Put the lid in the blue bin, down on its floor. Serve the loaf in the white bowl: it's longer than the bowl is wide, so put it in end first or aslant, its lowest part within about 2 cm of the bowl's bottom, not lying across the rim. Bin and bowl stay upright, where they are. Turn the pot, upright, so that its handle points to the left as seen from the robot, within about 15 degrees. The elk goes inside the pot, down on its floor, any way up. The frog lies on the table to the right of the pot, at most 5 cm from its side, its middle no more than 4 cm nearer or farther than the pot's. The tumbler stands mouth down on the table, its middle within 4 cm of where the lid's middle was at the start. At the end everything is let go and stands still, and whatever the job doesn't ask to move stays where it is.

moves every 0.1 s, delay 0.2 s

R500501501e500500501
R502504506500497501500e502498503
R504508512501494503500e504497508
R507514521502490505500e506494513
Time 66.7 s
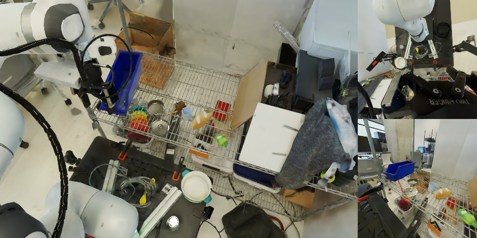C560 R442659345506593465412521541087e426601253

R509520529502487507500e509492519
R512525535502483509500e512490525
R515531541502480511500e515489531
R517536546503477512500e518488536
R518542549503475512500e519489540
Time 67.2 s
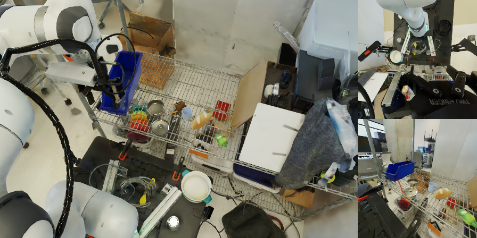C560 R445666355505595469405514527087e428599259

R519547552504473512500e521490543
R519552553505471512500e522491547
R520556553505469512500e523493549
R521560552506468511500e524495551
R522564550506467510500e524498553
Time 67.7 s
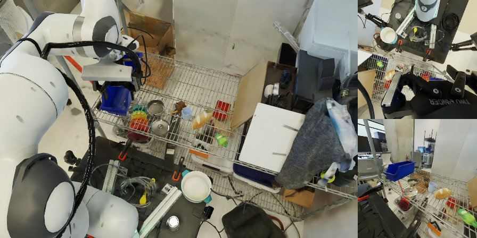C560 R452683373499597476400498495087e435596273

R523568548507466509500e524501555
R523571545507465508500e523504556
R523572541507465507500e523507556
R523573537507465506500e522510556
R523573533507466504500e521513554
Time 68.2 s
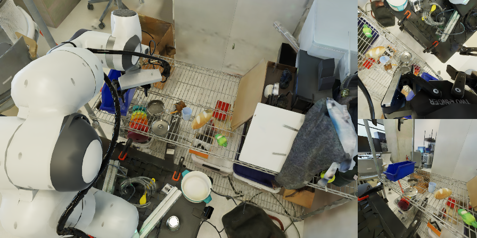C560 R459708390495599484412488455087e443596291

R523573529507466503500e519516552
R523571524507467502500e518518550
R524568519507468501500e517519547
R524565515507469500500e516520543
R523560511507471499500e514521540
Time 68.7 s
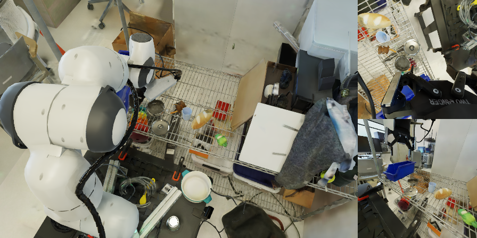C560 R466735400495599491438490422087e450601310

R520556508506473498500e512521536
R518550505505475498500e511520532
R516544503505477498500e509519528
R514537502504480498500e507517524
R513530502504483497500e505514519
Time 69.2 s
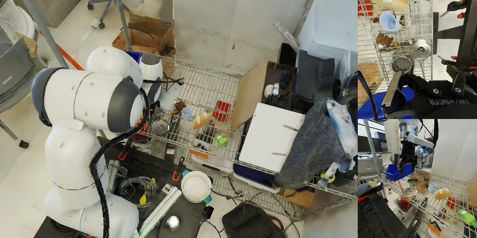C560 R473756401497600496466495406087e455608322

R510522502503487497500e503511515
R508514502502490498500e501507510
R506507502502494498500e500504505
R505502503502496499500
R504499503502497499500
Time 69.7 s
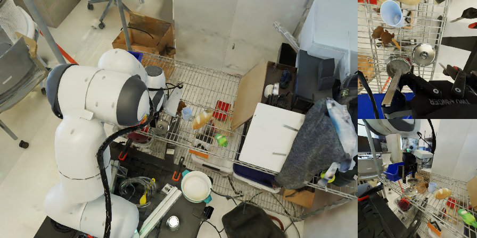C560 R475765401499600498479498402087e457612328

R504499503
R504499502
R504499502
R503499501
R502499500
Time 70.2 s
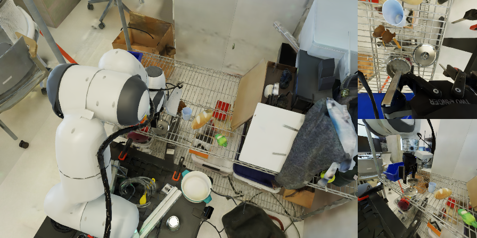C560 R476765401499600499481499402087e457612329

hold
hold
hold
hold
R501509500499500499460
R503519501499500499460
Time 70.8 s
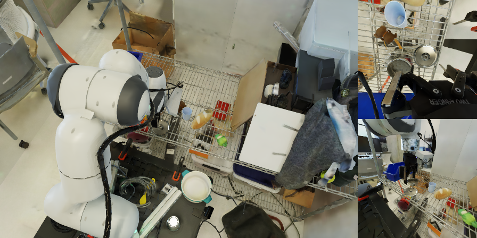C560 R476765402499600500482500402087e457613329

R503529501500501500460
R503535502500501500465
R503534503500501500474
R503530505500501500484
R503524508500501500494
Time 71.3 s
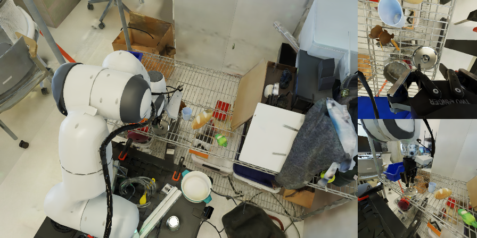C560 R477773400500600500482500402046e458616333

R503520509
R503516509
R502513509
R502512508
R502512508
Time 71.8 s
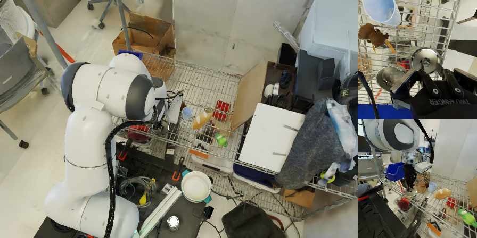C560 R477779400500600500482500402039e459620337

R502512508
R502511508
R502509508
R502507507
R502506507
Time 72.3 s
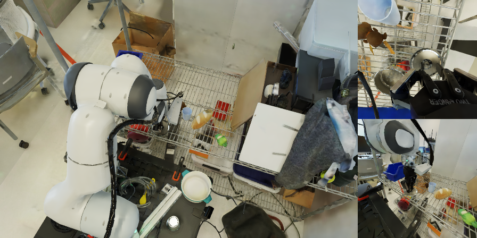C560 R477782400500600500482500402039e460622338

R502505507
R501504507
R501504507
R501504506
R501503504499500501460
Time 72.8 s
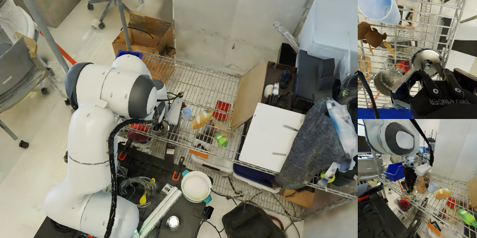C560 R477783401500600500482500402039e460623339

R500502502499500501460
R499501500499500501462
R499499498499500501472
R499500497499500501482
R499500497499500501483
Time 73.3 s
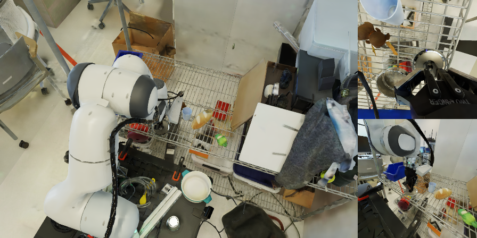C560 R478783403500600500482501402017e460624340

R499500497499500501483
R499500497
R499500497
R499500497
R499500497
R499500497
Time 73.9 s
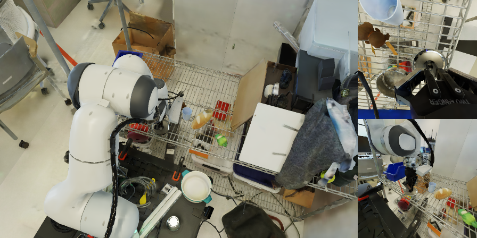C560 R478783402500600500482500402017e460624340

R499500498
R499500498
R499500498
R499500498
R499500498
R499500498
R499500498
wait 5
R499488499
R499476499
R499462501
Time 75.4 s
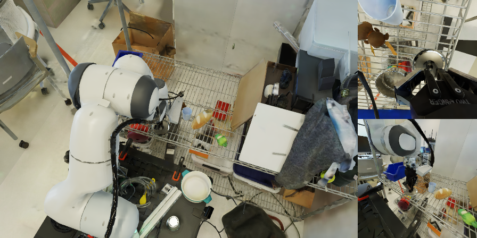C560 R477783402499600499482499402017e460623339

R499449504
R497441509
R495438512
R490440517503501499490
R486444521503501498490
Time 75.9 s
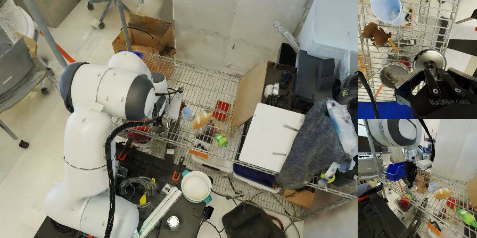C560 R476772402498600497483497402017e458617333

R482449526503502498490
R478453530502503498490
R476457535502503498490
R476459539502503498490
R475463543503503499490
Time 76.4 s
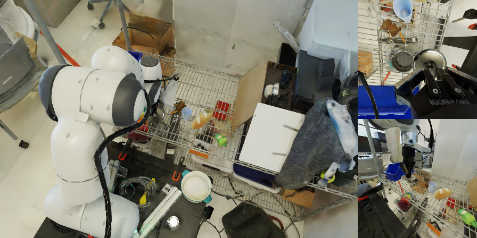C560 R470756407499600497484497401017e454610326

R475466545503503499490
R473471547503503499490
R472474548502503499490
R470480550502503498490
R469486552502503498490
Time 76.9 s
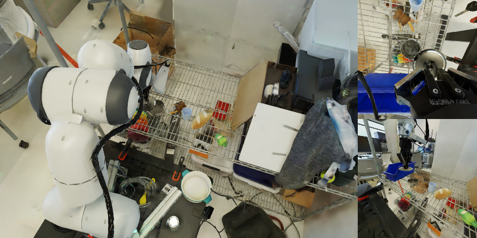C560 R460746418498600497485497401017e450609326

R469493554502504499490
R468497555502504499490
R469498556502503499490
R469499557502503499490
R468498557502503499490
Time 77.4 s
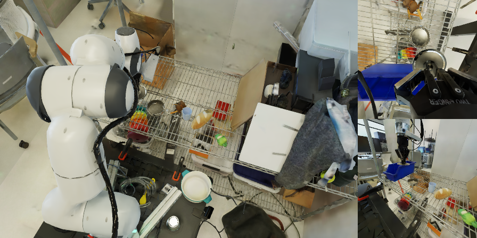C560 R449743430499600497484497401017e447613331

R467498558503503499490
R466498558503503499490
R467498555503503498490
R475498546502503498490
R478497542502503499490
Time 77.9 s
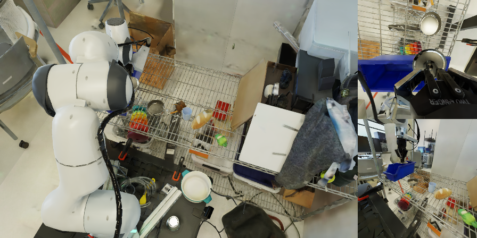C560 R438743443499600497485497401017e444620339

R481497539503503499490
R482496538503504499490
R482496535503503499490
R484496531503503499490
R485496528503503499490
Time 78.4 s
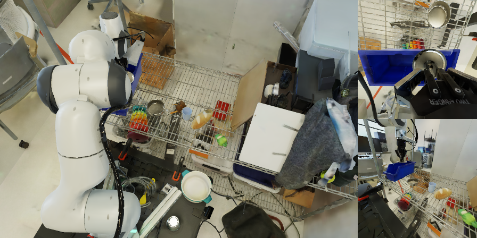C560 R432744451499600497484497401017e442626345

R487495526503503499490
R487495525503503499490
R487495525503503498490
R486495525503503498490
R487495523503503499490
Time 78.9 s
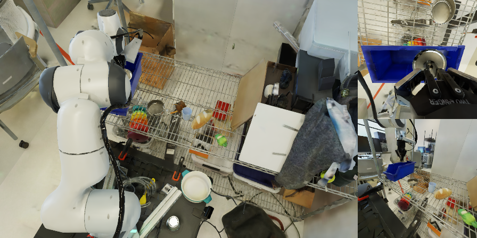C560 R430744455499600497484497401017e441630347

R489495521503503499490
R492495518503503499490
R493495517503503499490
R493494516503502499490
R493494516503502499490
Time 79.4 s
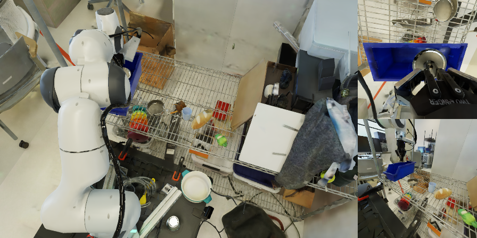C560 R428744457499600497484497401017e440632348

R494495514502502499490
R496497510
R499499506
R502500503
R503500500
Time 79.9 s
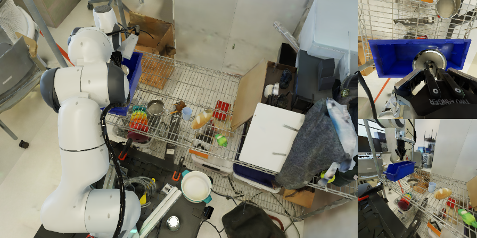C560 R426743461499600499482499402017e439633349

R502500499
R501499498
hold
hold
hold
